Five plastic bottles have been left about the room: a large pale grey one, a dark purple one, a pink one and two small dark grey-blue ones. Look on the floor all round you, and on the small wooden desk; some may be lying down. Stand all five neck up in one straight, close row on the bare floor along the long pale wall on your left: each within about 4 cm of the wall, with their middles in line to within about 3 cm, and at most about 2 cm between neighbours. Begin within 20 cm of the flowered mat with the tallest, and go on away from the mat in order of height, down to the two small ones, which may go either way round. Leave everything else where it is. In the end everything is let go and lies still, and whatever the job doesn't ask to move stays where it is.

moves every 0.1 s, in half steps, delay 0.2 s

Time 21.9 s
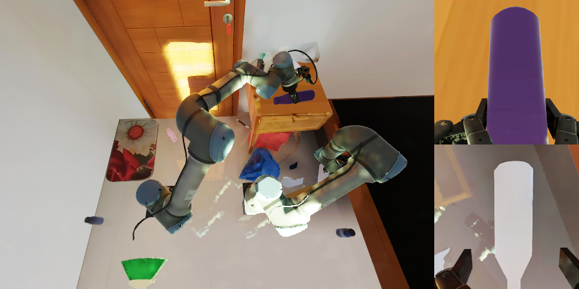C563 R697824356505599516594501467088 L602700425549587510519500402060

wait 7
L488482496
L475466494
L452436485
L439418477
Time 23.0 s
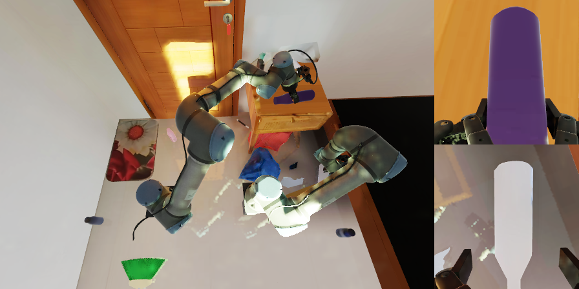C563 R697824356505599516594501467088 L602700425549587510519500402060

L404414469500500502490
L380424468
L355446468501500504490
L351458469503500505490
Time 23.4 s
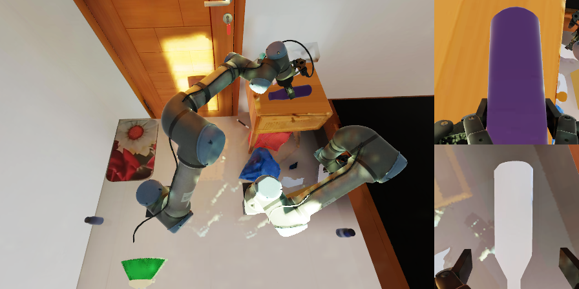C563 R697824356505599516594501467088 L591687421549587510519500402060

L344476472503500507490
L342486474503500507490
L344500474503500509490
L344508474505500509490
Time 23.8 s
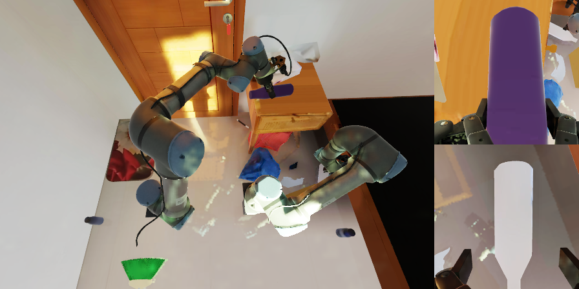C563 R697824356505599516594501467088 L561678415545588511519502402060

L344520474505498509490
L344528474505498509490
L348540477502498510490
L352550477502500512490
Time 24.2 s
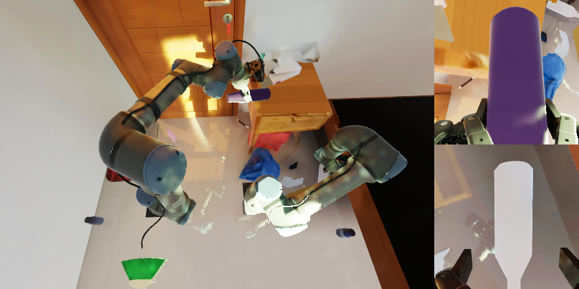C563 R697824356505599516594501467088 L536680411541590513519505402060

L356562476502500514490
L358568474502500514490
L360572475500500514490
L360576475500500516490
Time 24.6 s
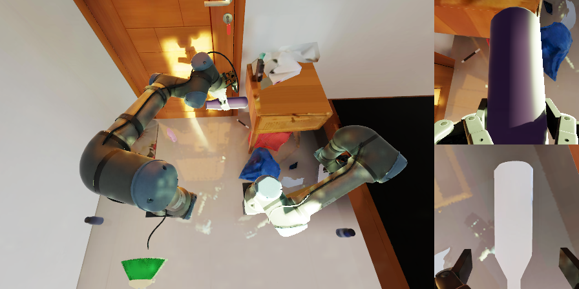C563 R697824356505599516594501467088 L508688407534593514519508402060

L364578475500500516490
L364580475500500516490
L366580474498500516490
L366582474497500518490
